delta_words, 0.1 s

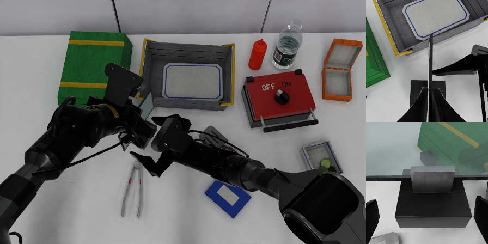R -83 838 353, -81 39 45, 49 0 87, 92. L -98 739 369, 29 81 51, 87 0 -49, 3. Camera 924, 0 90 43, 100 0 0

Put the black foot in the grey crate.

R left 1 up 2 away 3 cw 1 open 1 L right 0 close 3
